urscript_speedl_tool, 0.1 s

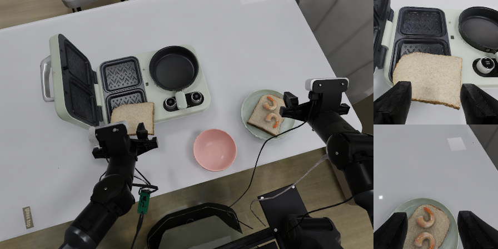R 291 566 258, -3 63 77, 100 0 5, 49. L -156 600 176, -8 62 78, 98 -7 16, 49. Camera 763, -1 95 31, 100 1 0

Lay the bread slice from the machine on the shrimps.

speedl(in_tool([0.000, 0.000, 0.000, 0.00, 0.00, 0.00]), a=5) # right
rq_move(101) # right
speedl(in_tool([-0.017, -0.002, -0.026, 0.00, 0.00, 0.00]), a=5) # left
rq_move(104) # left
